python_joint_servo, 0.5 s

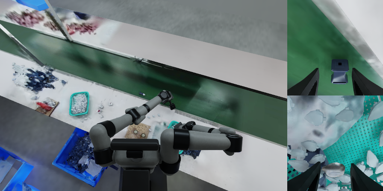R joints -60 85 -102 -120 -33 5 -40, 210 -289 29, 0 0 -100, 83 56 0, 38. L joints -30 -33 -39 -38 -98 -9 -75, 502 -195 21, 24 11 -97, -49 87 -2, 42. Camera -136 -44 1198, 50 2 -86, 0 -100 -2
right.servo_j([-1.045, 1.480, -1.777, -2.091, -0.582, 0.087, -0.700])
right.gripper.move(0.038)
left.servo_j([-0.523, -0.569, -0.681, -0.658, -1.713, -0.157, -1.312])
left.gripper.move(0.042)

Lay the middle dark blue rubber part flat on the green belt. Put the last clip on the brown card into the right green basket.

right.gripper.move(0.039)
left.servo_j([-0.523, -0.565, -0.681, -0.654, -1.710, -0.158, -1.314])
